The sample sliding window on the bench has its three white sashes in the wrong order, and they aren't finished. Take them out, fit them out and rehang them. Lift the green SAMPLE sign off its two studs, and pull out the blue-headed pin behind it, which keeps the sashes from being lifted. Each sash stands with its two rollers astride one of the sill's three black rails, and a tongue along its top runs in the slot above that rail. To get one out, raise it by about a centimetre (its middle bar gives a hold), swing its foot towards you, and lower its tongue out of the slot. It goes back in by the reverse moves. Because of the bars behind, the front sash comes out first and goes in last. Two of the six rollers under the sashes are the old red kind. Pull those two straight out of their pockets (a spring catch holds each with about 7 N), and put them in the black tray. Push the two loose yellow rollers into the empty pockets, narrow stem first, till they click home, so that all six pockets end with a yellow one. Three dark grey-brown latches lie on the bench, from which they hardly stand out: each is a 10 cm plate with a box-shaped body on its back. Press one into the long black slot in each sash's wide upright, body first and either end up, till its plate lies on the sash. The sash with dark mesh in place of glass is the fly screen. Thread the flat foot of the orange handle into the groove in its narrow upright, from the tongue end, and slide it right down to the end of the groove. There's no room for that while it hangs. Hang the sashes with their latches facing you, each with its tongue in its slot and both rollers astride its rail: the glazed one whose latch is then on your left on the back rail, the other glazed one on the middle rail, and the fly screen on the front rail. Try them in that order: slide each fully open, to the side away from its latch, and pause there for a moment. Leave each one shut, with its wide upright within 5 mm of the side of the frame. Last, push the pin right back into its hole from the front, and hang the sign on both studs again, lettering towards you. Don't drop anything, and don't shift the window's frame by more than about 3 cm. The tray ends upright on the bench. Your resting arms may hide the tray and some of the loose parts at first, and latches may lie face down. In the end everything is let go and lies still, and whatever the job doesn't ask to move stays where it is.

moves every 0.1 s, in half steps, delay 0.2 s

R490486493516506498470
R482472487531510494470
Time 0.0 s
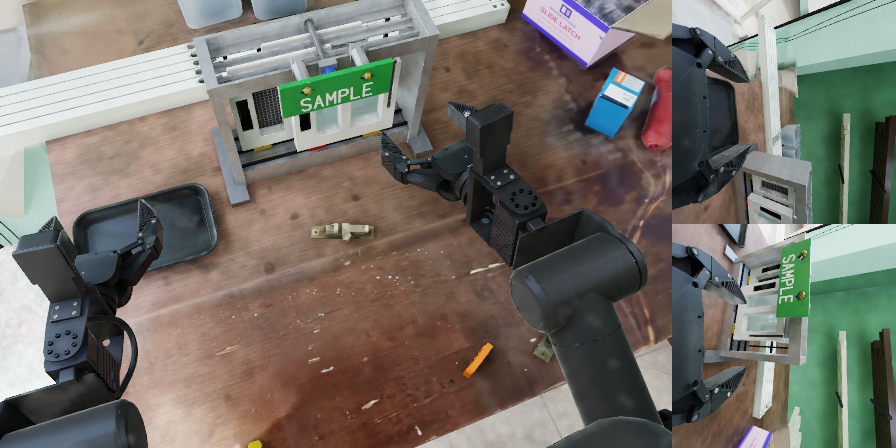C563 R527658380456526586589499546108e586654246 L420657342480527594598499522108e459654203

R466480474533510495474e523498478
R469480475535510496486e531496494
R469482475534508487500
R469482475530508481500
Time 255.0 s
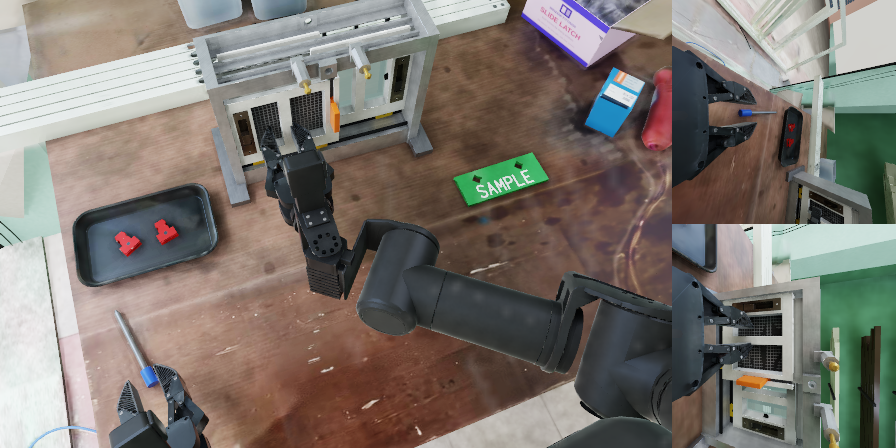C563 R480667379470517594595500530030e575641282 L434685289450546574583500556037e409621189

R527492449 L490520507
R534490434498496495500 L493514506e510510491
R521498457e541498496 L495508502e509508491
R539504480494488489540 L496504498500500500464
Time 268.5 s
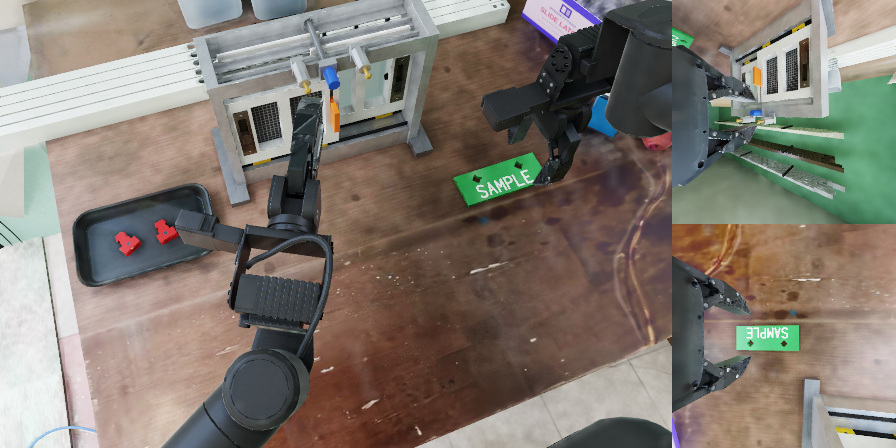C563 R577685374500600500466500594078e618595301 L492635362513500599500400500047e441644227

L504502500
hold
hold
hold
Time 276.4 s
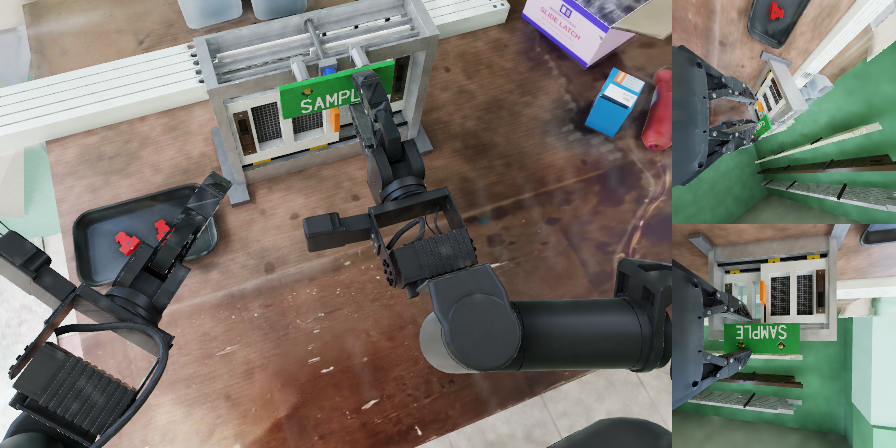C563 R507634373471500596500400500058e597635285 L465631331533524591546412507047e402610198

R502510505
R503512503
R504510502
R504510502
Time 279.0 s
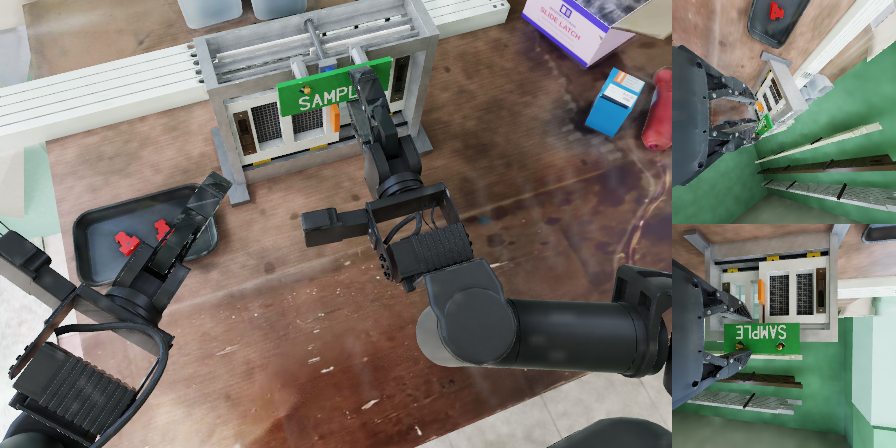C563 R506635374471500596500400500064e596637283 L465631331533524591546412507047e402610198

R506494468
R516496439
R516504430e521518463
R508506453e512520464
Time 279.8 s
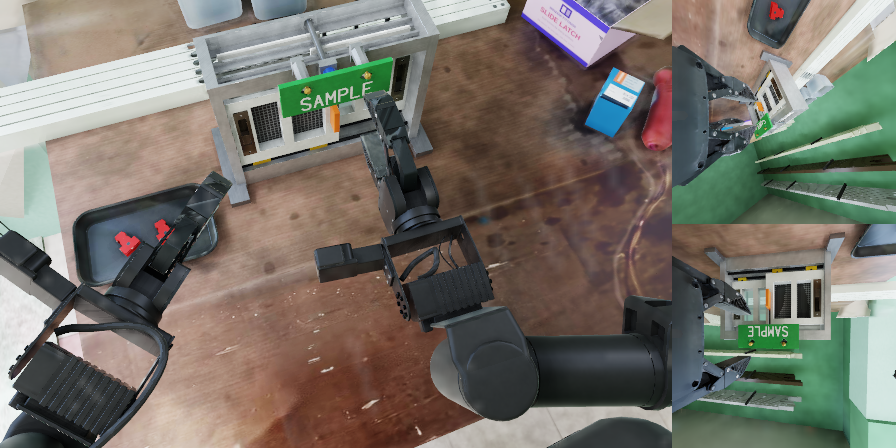C563 R510634362471499596500400499078e600640277 L465631331533524591546412507047e402610198

R504502476e506518463
R505504480
R504500482
R504498482
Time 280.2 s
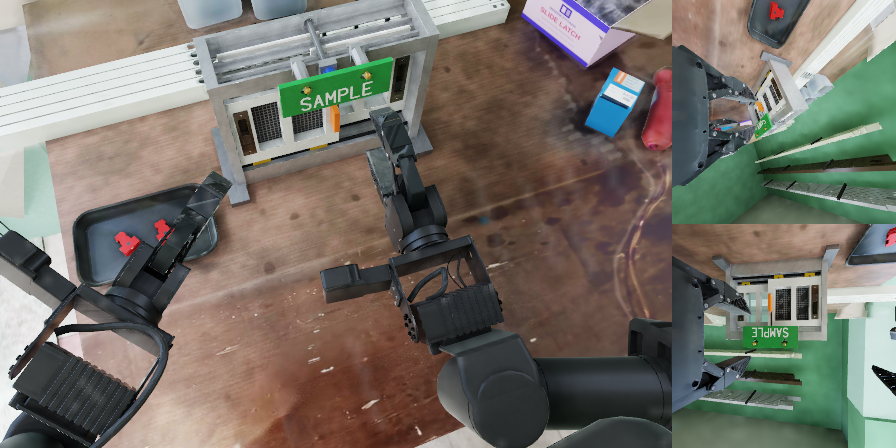C563 R512635357471499596500400499078e602642272 L465631331533524591546412507047e402610198

R502500481e501512472
R503500484e500514470
R502502490
R500498496
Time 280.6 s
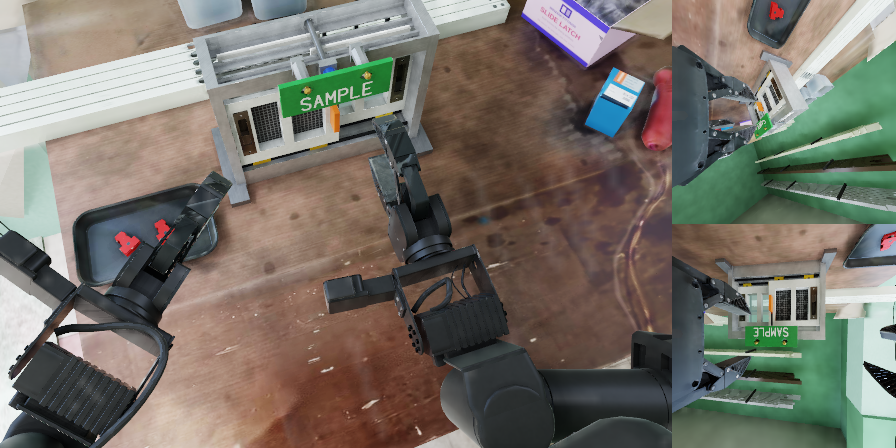C563 R512634354471499596500400499078e603643269 L465631331533524591546412507047e402610198

R497496497
R497496497
R496496498
R496496498
R498496499
hold
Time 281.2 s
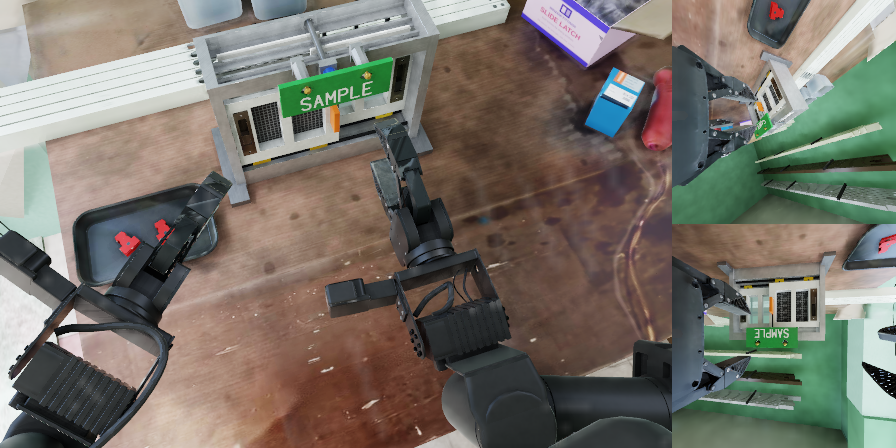C563 R513635353471500596500400500078e603644267 L465631331533524591546412507047e402610198

hold
hold
hold
hold
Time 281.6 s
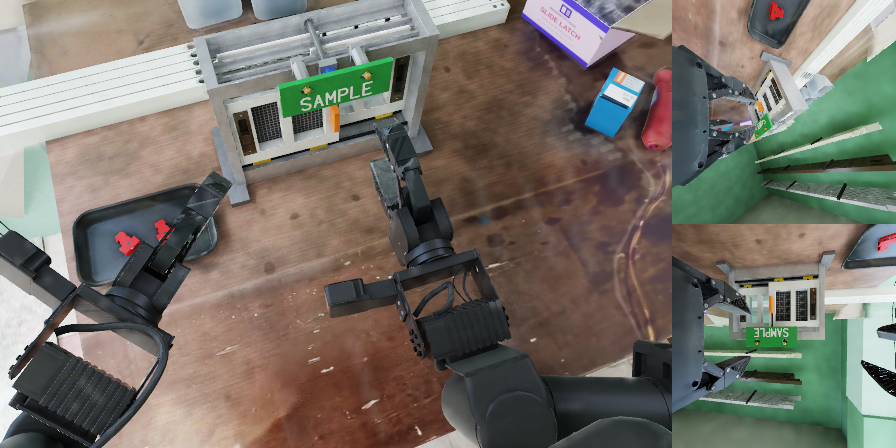C563 R513634353471499596500400499078e603644267 L465631331533524591546412507047e402610198

hold
hold
hold
hold
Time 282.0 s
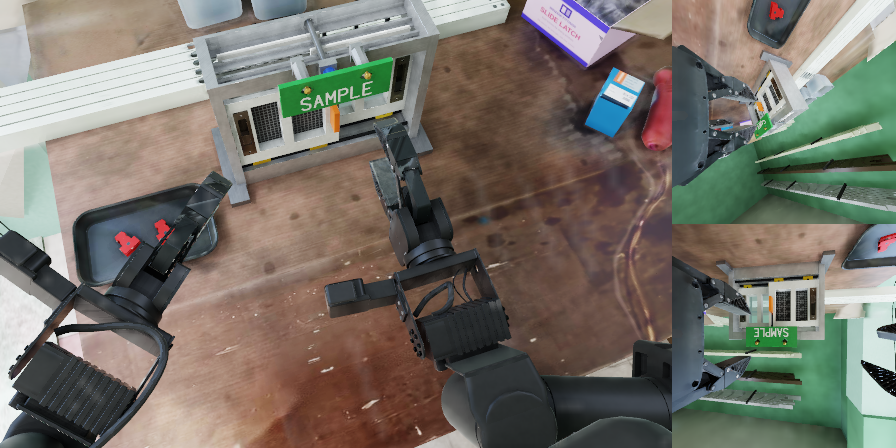C563 R513634353471499596500400499078e603644267 L465631331533524591546412507047e402610198

hold
hold
hold
hold
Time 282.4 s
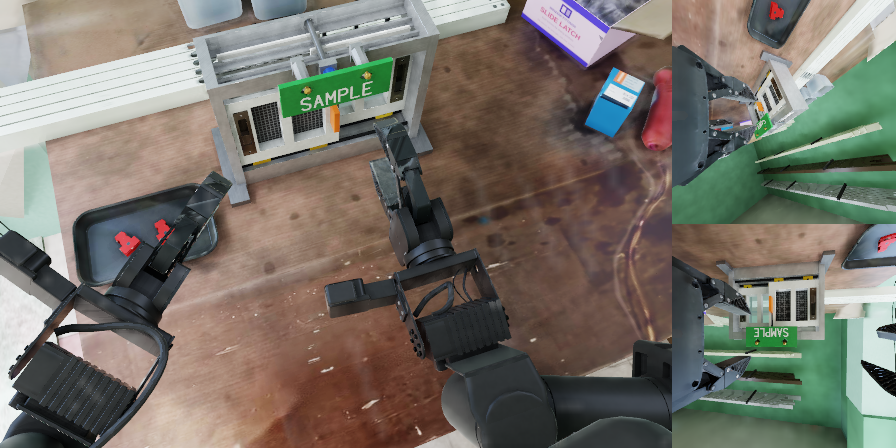C563 R513634353471499596500400499078e603644267 L465631331533524591546412507047e402610198

hold
hold
hold
hold
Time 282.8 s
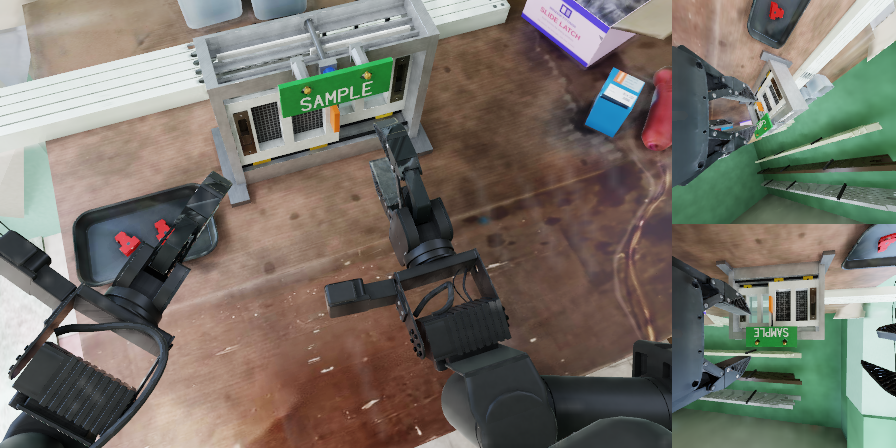C563 R513634353471499596500400499078e603644267 L465631331533524591546412507047e402610198

done
